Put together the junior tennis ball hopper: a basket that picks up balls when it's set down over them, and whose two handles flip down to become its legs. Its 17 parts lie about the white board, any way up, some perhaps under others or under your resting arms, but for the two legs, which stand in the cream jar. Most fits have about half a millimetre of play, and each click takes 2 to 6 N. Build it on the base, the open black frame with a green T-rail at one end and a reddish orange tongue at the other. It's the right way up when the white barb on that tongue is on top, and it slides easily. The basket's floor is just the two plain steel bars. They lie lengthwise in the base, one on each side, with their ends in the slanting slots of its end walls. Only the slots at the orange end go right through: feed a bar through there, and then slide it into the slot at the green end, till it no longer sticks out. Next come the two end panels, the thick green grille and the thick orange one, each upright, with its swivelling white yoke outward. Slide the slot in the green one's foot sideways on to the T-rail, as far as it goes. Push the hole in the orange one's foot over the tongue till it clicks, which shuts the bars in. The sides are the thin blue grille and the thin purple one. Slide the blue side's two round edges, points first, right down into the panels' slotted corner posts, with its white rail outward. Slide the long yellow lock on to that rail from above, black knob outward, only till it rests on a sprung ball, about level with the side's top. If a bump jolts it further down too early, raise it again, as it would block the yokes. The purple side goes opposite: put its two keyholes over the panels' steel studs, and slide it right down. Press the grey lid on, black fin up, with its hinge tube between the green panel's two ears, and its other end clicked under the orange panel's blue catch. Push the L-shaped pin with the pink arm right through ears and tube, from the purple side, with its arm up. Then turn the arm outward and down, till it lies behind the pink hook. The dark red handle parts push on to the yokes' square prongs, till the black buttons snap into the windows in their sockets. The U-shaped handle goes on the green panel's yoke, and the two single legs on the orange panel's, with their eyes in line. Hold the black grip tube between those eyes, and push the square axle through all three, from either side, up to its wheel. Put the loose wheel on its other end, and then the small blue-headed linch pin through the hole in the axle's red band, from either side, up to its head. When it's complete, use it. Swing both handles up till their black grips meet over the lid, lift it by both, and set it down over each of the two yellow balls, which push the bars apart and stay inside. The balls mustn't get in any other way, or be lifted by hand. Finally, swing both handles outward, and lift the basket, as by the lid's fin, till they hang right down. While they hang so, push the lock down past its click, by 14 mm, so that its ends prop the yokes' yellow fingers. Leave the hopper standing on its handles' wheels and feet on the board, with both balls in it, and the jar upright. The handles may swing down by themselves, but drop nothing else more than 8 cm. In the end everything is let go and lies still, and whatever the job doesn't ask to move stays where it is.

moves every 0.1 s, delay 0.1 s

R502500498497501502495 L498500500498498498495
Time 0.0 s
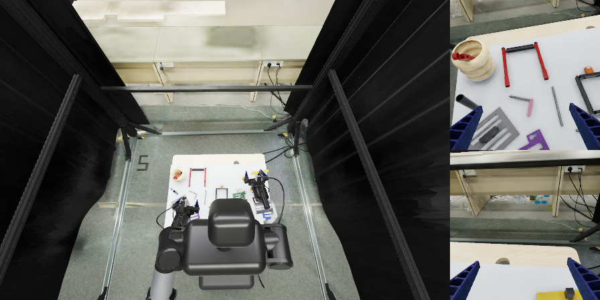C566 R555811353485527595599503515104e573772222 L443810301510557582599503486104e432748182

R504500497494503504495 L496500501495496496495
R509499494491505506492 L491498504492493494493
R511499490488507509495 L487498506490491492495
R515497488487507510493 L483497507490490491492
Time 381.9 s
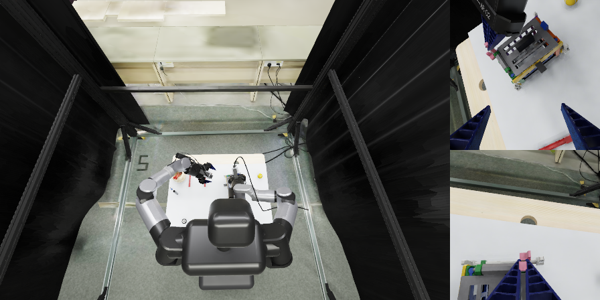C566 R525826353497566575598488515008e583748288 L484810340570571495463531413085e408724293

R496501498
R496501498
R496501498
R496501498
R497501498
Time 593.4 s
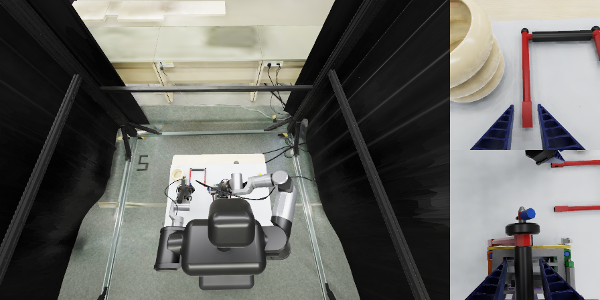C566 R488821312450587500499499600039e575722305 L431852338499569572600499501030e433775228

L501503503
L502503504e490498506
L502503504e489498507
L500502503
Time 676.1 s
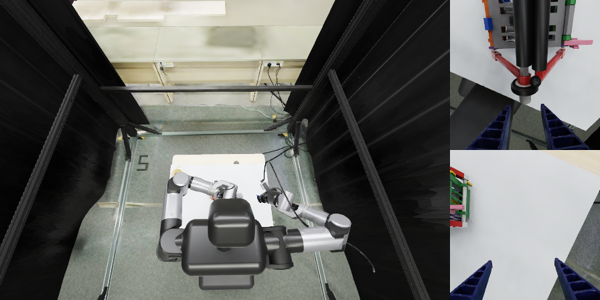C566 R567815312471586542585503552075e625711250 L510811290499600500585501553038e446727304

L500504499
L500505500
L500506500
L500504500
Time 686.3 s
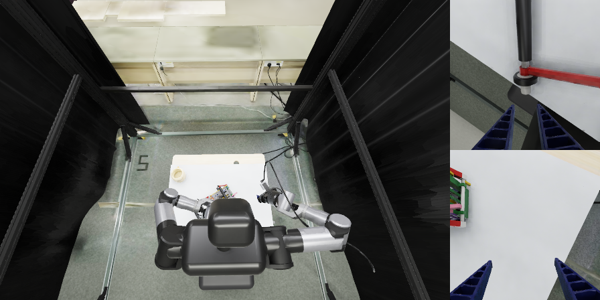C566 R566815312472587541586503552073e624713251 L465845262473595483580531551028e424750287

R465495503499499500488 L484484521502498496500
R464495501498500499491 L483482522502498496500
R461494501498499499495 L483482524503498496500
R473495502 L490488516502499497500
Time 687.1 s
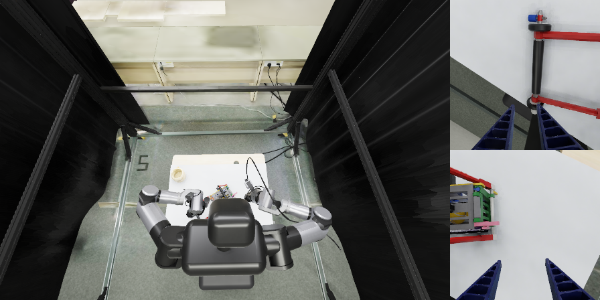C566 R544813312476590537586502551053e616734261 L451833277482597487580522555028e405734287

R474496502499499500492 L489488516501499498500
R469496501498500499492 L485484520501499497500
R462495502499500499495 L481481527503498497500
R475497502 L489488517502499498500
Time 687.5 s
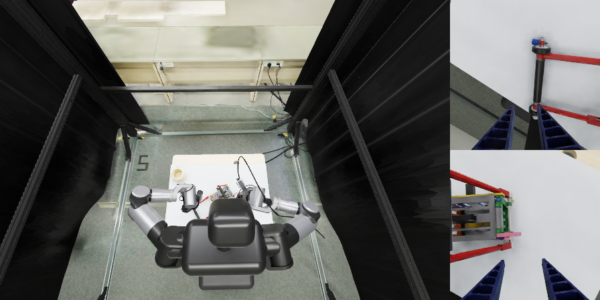C566 R532811312477591535585502552045e607743269 L445827284485598489580519557028e398726284

R475497501499499500492e480503524 L489488517502498498500
R470497501498500499492e473503530 L485484520502498497500
R464495502499499498495 L481482527503498497500
R475497501 L488489518502498498500
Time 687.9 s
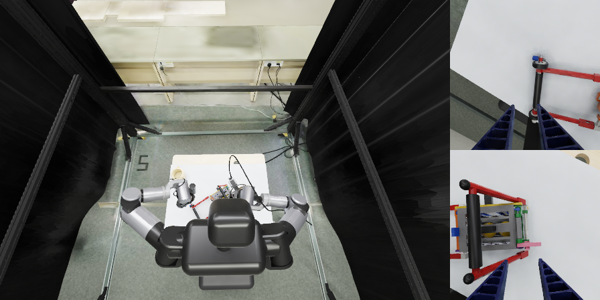C566 R518809311479592533586501551037e595747281 L437820293489599492580514559028e392717280

R480498502499498499500 L492493513502498498500
R479499500498499499500 L494494509501499498500
R479497502499500499500 L493494510502498499500
R483498501 L496495508
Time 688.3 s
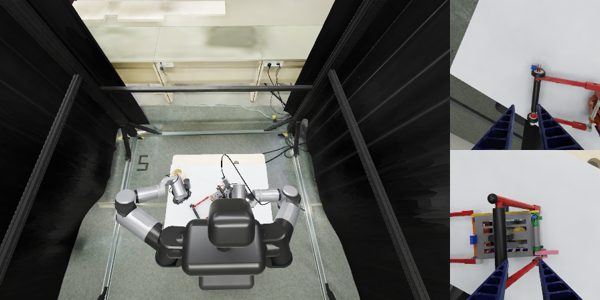C566 R509809311480593531585501552037e585744290 L433817298492599494579511561028e390712277

R486499502499499498500 L496497506501499498500
R489500500 L497498505
R492499501 L497499503
R494500499
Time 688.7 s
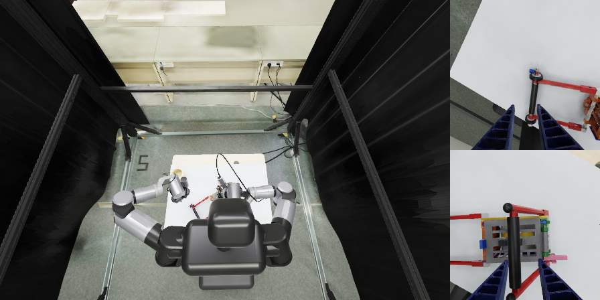C566 R504808312480593530584501554037e580742295 L432815300493600495578508562028e388711275

R494501500
R494502500
R494501500500501498500
R494501501
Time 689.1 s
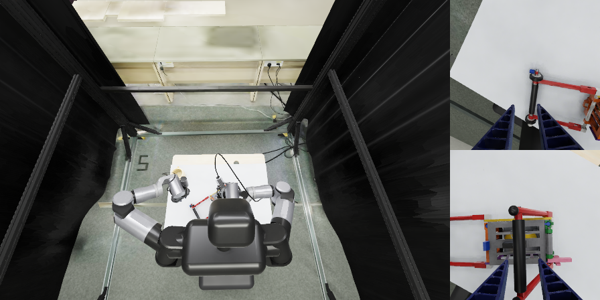C566 R502809312480594529584501554037e577743295 L432815300493600495578508562028e388711275

R495501501
R498501499
R499499500
hold
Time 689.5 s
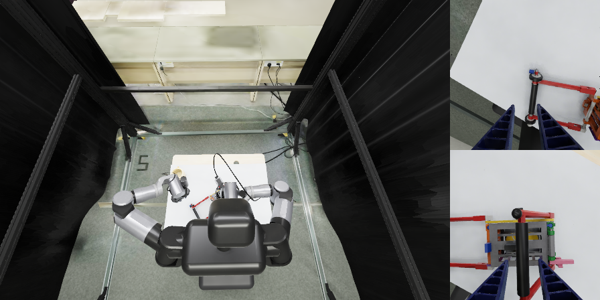C566 R500809312481594529584501554037e576743296 L432815300493600495578508562028e388711275

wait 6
R499502500500500500500
R498505501
R497506502
R498507502500499500500
R498506501
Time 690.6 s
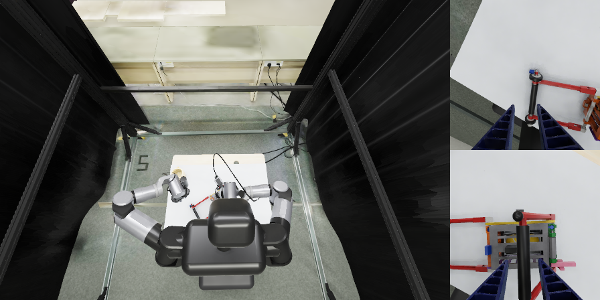C566 R499811313481594529584501554037e575743296 L432815300493600495578508562028e388711275

R499506502
R499507502
R499506502
R499506501
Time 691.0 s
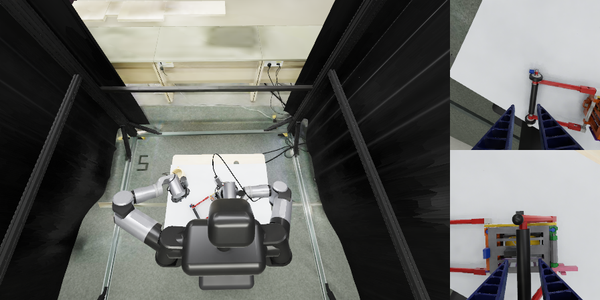C566 R499813314481594529584501554037e574744295 L432815300493600495578508562028e388711275

R499507502e499509494
R499506501e500509494
R499505501
R499506503
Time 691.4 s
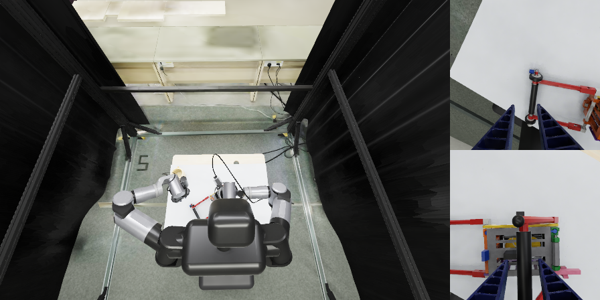C566 R498816314481594528584501554037e574746294 L432815300493600495578508562028e388711275

R499505502
R499504500
R499504501
R500503501
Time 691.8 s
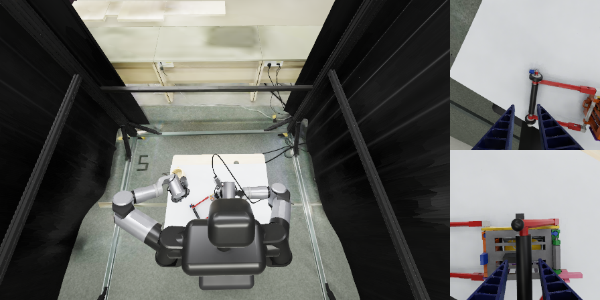C566 R498817315481594529584501554037e573747294 L432815300493600495578508562028e388711275

Re501505496
Re501505496
hold
hold
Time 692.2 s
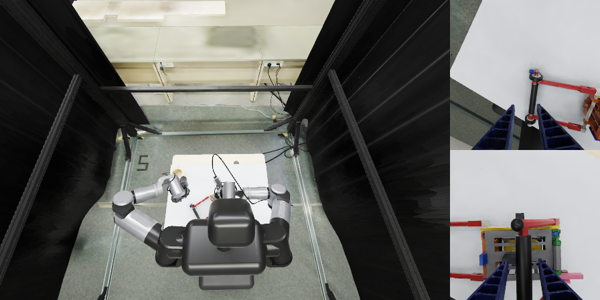C566 R498818315481594528584501554037e573748293 L432815300493600495578508562028e388711275

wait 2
R500500500500500500495
R500500500500500500495
R500500500500500500494
R500500500500500500494
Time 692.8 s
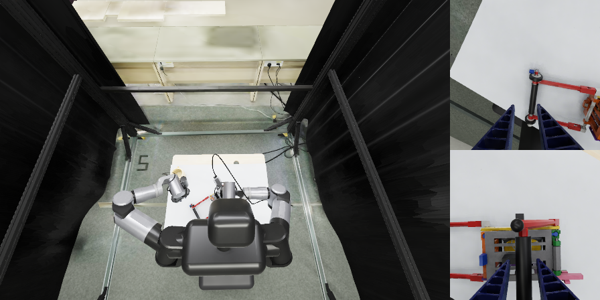C566 R498818315481594529584501554032e573748293 L432815300493600495578508562028e388711275

R500500500500500500494
R500500500500500500494
R500500500500500500494
R500500500500500500494
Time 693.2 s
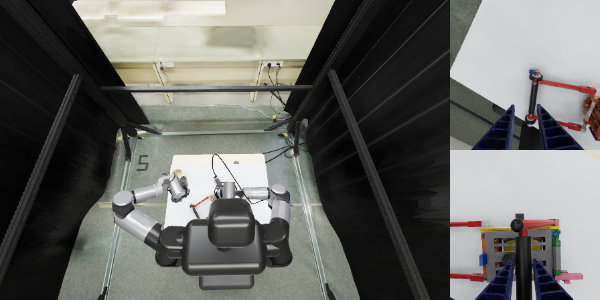C566 R498818315481594529584501554023e573748293 L432815300493600495578508562028e388711275

R500500500500500500494
R500500500500500500494
R499500500500499500494
R499500500500499500495
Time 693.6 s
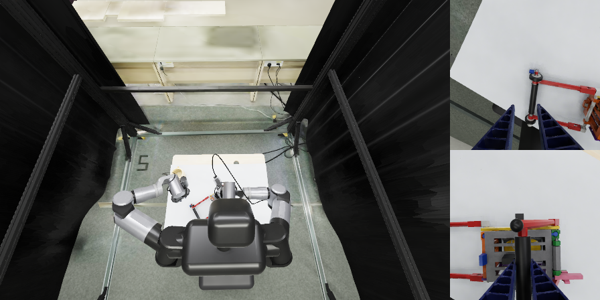C566 R498818315481594529584501555018e573748293 L432815300493600495578508562028e388711275

R500500500500500500495
R500499500500500501507
hold
hold
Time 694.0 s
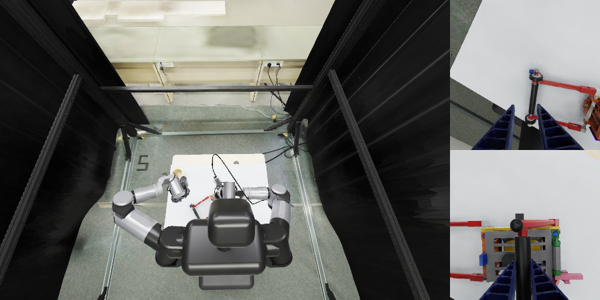C566 R498818315480594529584501555018e574748293 L432815300493600495578508562028e388711275

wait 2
R507497504
R514493508
R523492515
R529492518
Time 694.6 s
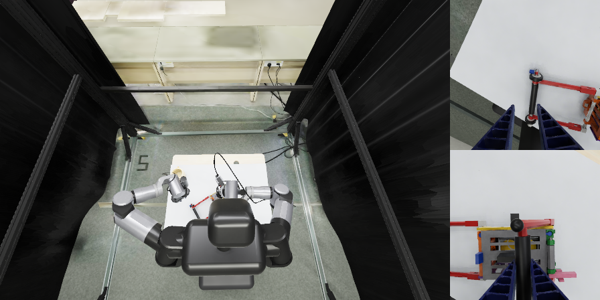C566 R502816317479594528583502555018e578746292 L432815300493600495578508562028e388711275

R526493516
R526498515
R529501517e521482499
R528502516e518482500
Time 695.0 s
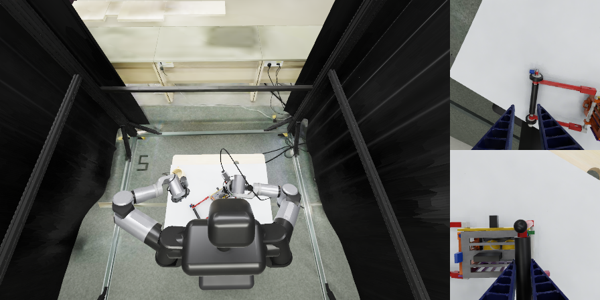C566 R512814324479594528583502556018e586741292 L432815300493600495578508562028e388711275

R528505516
R529509516
R527509515
R525513513
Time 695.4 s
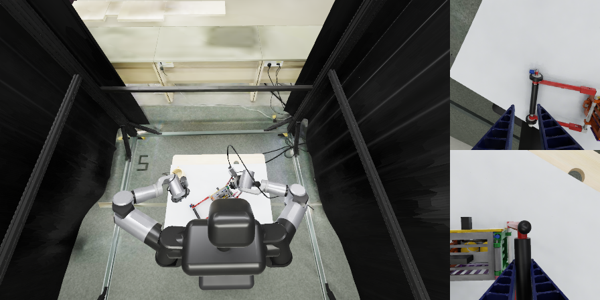C566 R522816331479593529583502556018e594736290 L432815300493600495578508562028e388711275

R527517515
R525517512
R522520510e504498498
R523524511e502500498
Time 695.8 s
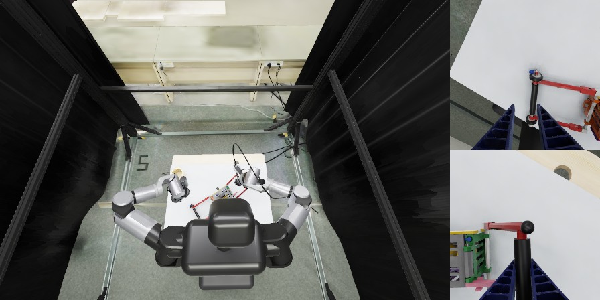C566 R531822337479593529583502555018e597736288 L432815300493600495578508562028e388711275

R521522509
R518525507
R517530507
R515528504
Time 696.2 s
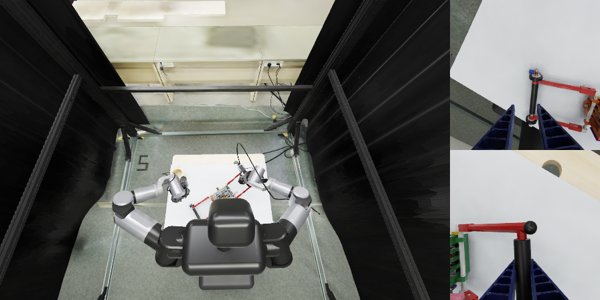C566 R538831342479593529583501555018e597737287 L432815300493600495578508562028e388711275

R511529502
R509534503
R507531501
R505531499
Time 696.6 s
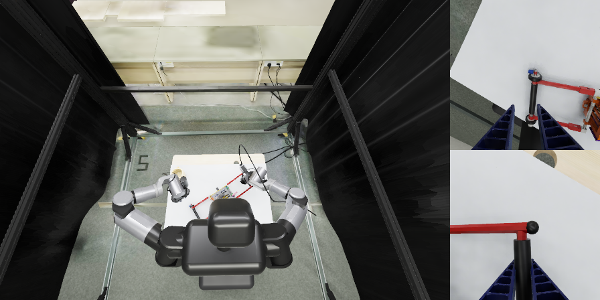C566 R542843345479593529583501555018e594742286 L432815300493600495578508562028e388711275

R503535498
R502526496
R501518496
R499517498
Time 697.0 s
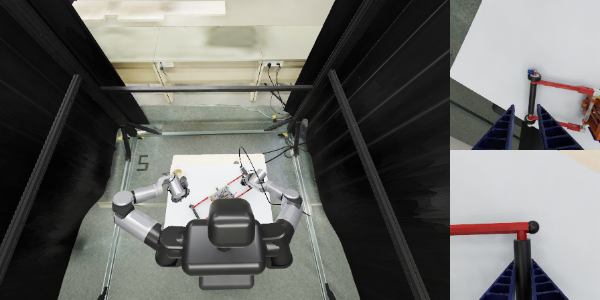C566 R543853345479593529584501555018e589747285 L432815300493600495578508562028e388711275

R499515497
R499510497
R500505498
R500503498
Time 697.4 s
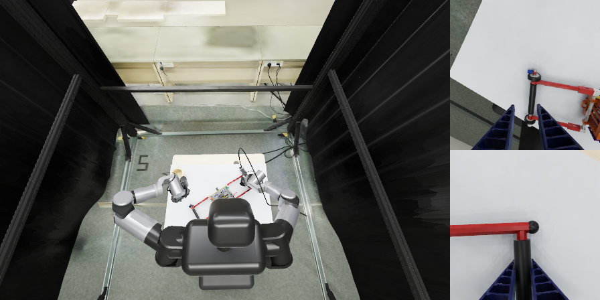C566 R543858345480594529584501555018e586750285 L432815300493600495578508562028e388711275

R500502498499500499514
R500501498500500499511
R500500499500500500506
hold
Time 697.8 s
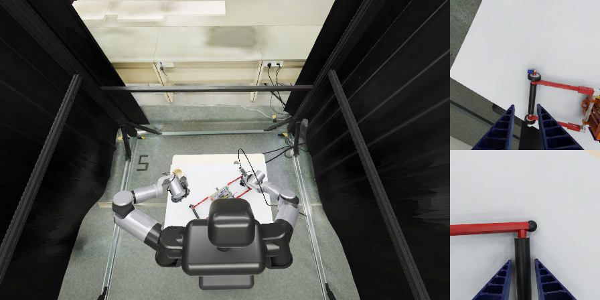C566 R542858345480594529584501555029e586750285 L432815300493600495578508562028e388711275

R502501499
R502501499
R502501499
R502501499
R504491496
R505480493
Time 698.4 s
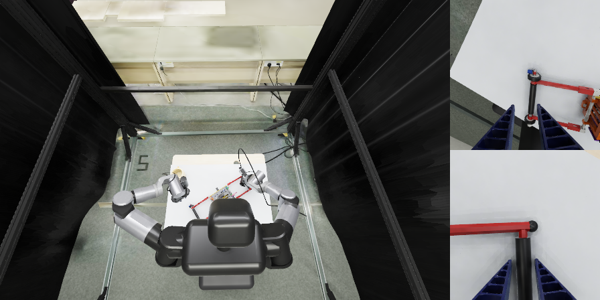C566 R543857344480594529584501555029e587749285 L432815300493600495578508562028e388711275

R504474492e521481500
R502474492e519481500
R501485496
R498495499
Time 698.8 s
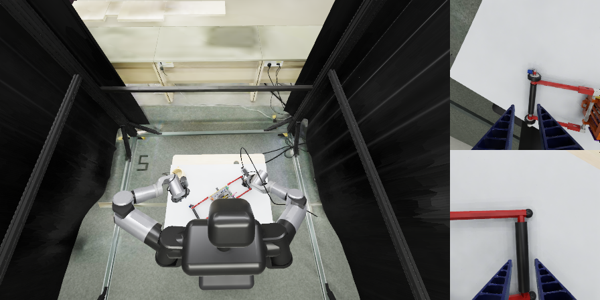C566 R545848341480594528584501554029e594743285 L432815300493600495578508562028e388711275

hold
hold
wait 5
R500500500500496499500
R499499499501493498500
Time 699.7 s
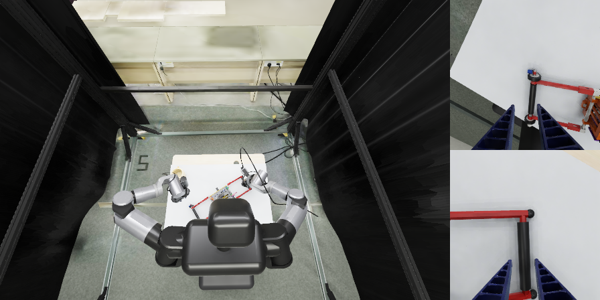C566 R545848341480594528583501556029e595742285 L432815300493600495578508562028e388711275

R498499498502488496500
R497499497502483495500
R496499498501482495500
R496498498501482495500
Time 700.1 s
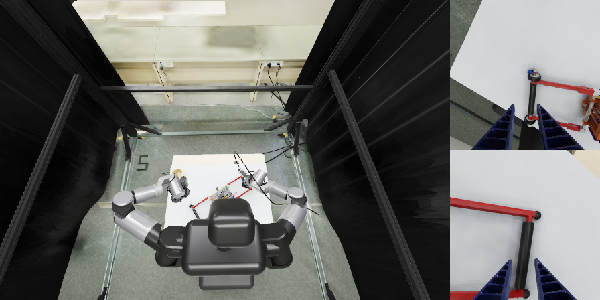C566 R544847340480594527570495571029e594741286 L432815300493600495578508562028e388711275

R496498498502482495500
R495498496502482496500
R495498496502482496500
R494497496502482496500
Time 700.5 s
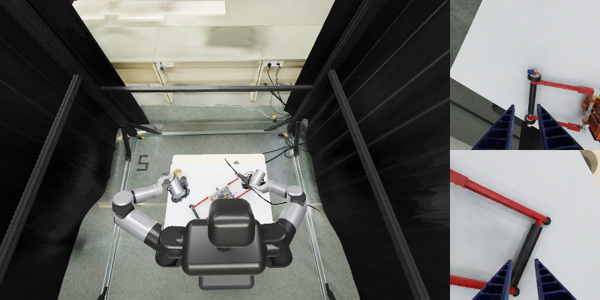C566 R543846340480595524548488587029e594739288 L432815300493600495578508562028e388711275

R494497496502482496500
R495497496502482496500
R494497496502482496500
R493497496502482496500
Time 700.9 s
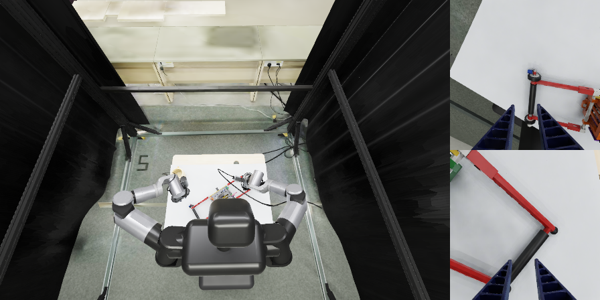C566 R541845338479595522522483596029e593737290 L432815300493600495578508562028e388711275

R493496496502481496500e497490508
R493496495502481496500e497490508
R493496495502482496500
R493496495502482497500
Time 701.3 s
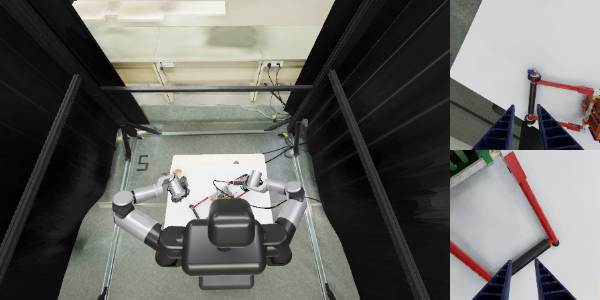C566 R538843336479596520494479598029e592733293 L432815300493600495578508562028e388711275

R492496495502481497500
R492496495501482497500
R491496494501482497500
R490495494502481497500
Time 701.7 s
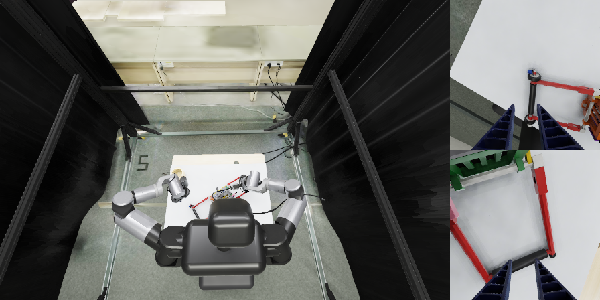C566 R536842335479596517471477593029e591731294 L432815300493600495578508562028e388711275

R490496493502481498500
R490496494502482498500
R491495494502482497500
R490495494502481498500
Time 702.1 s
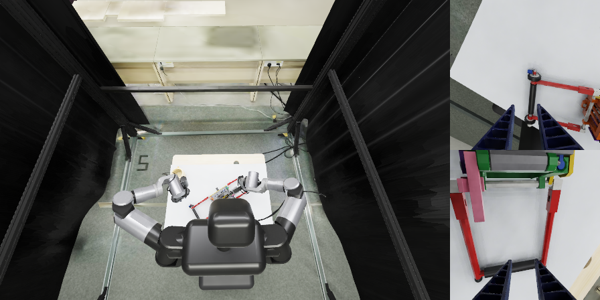C566 R532839332479597514443476578029e590728296 L432815300493600495578508562028e388711275

R490495493502481498500
R491496493502482498500
R490495494502482498500
R490495493502481498500
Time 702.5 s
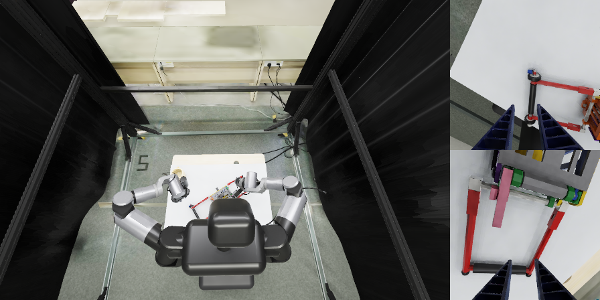C566 R529837330478597512423475559029e589725298 L432815300493600495578508562028e388711275

R489495493502481498500
R490495493502482498500e499500501
R489495493502481499500e500501500
R490495493502482499500
